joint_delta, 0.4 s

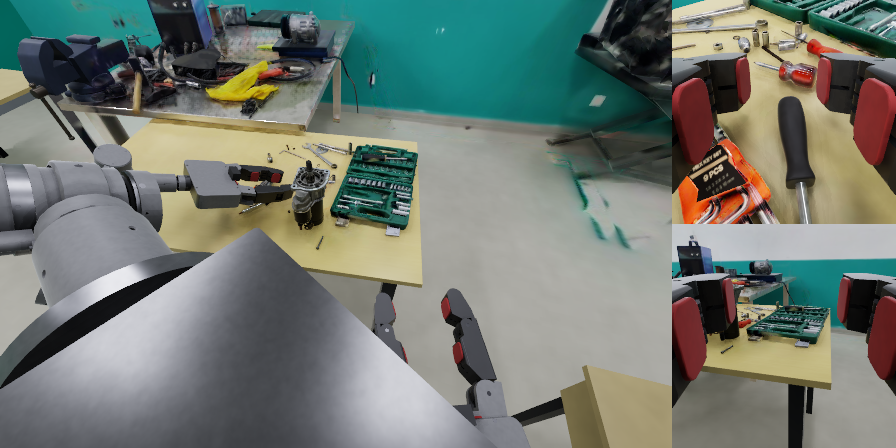R joints 102 -72 -11 108 -86 -51 -86, 381 113 206, 66 75 3, 75 -66 -1, 106. L joints -59 -61 31 -92 -102 68 71, 515 694 47, 89 -22 -41, -27 -96 -5, 71. Torso joints 461. Base. Head 46 48. Camera 118 44 675, 47 48 -75, 71 -70 0

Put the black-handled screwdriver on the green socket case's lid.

R500500500500500500500499 L492499502529489511527497 B500500500
